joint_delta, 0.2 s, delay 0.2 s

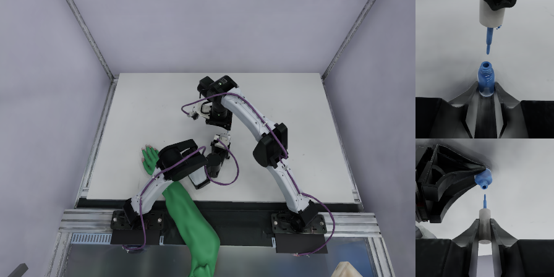R joints 40 141 147 -94 2 -43, 360 -37 132, 6 1 -100, 99 -12 6, 16. L joints -57 135 47 86 -37 -2, 355 -37 25, 94 -33 -3, -33 -94 0, 20. Camera -164 13 945, 50 3 -87, 2 -100 -2

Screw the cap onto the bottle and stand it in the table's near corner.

R501479433548499496484 L500500500500500500480
